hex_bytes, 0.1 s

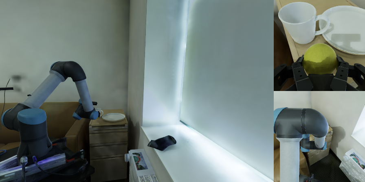R -428 449 1368, 17 71 69, 97 0 -23, 59. Camera 713, 0 13 99, 100 -1 0

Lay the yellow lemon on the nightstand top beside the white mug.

7FF8067FC800800800C88
